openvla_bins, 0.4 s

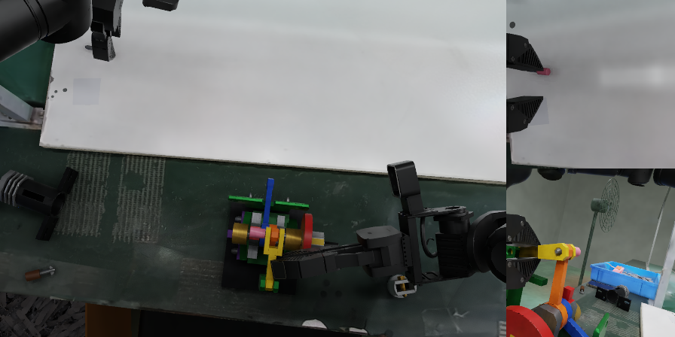R 40 143 727, -98 17 4, 3 -5 100, 14. L -243 -214 842, -19 19 96, -16 96 -22, 33. Camera 893, 0 -19 -98

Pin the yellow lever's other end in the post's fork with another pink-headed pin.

128 128 128 128 128 128 0 120 121 141 133 127 131 80
